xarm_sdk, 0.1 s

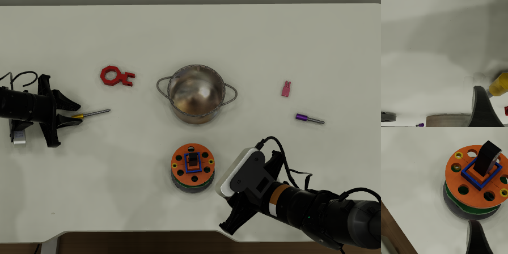R 195 -69 140, 41 58 -71, 81 -58 -1, 42. L 368 267 24, 19 -65 -73, 96 28 1, 27. Camera 6 -3 885, 37 1 -93, 3 -100 0
right.set_servo_cartesian([194.7, -68.7, 139.9, -179.4, -44.8, 53.9])
right.set_gripper_position(354)
left.set_servo_cartesian([368.1, 267.0, 23.8, 179.6, 42.8, 105.7])
left.set_gripper_position(232)

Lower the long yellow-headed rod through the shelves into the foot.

right.set_servo_cartesian([194.7, -68.7, 140.0, -179.4, -44.8, 53.9])
right.set_gripper_position(347)
left.set_servo_cartesian([369.1, 265.8, 14.8, 179.6, 41.9, 106.2])
left.set_gripper_position(230)
